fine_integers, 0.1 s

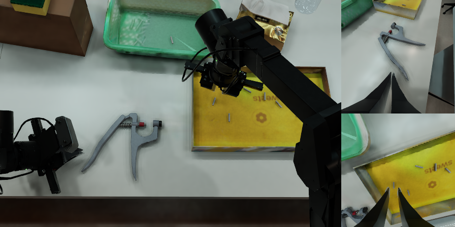R 401 -122 53, 10 -3 -99, -32 -95 0, 18. L 256 193 29, 27 -70 -67, -93 -36 -1, 0. Camera 3 3 850, 39 -2 -92, 0 -100 2
40069,-12184,5292,30802,-5121,1572,1763,25629,19252,2946,20663,-14299,9335,0

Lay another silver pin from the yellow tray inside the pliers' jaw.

40063,-12197,5152,30777,-5121,1488,1792,25558,18844,3316,20297,-14293,9503,0
